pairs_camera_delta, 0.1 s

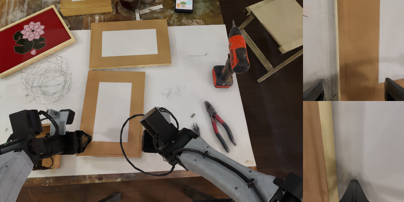R -6 138 680, -35 17 92, 93 14 33, 0. L -240 126 663, 32 1 95, 94 -9 -32, 66. Camera 702, 0 -34 -94

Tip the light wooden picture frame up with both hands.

R: position x=-4 y=-10 z=-5 rotation rx=+1.5 ry=-0.3 rz=+1.3 | L: position x=+4 y=+0 z=+0 rotation rx=+0.1 ry=+1.1 rz=-0.2 grip=-1
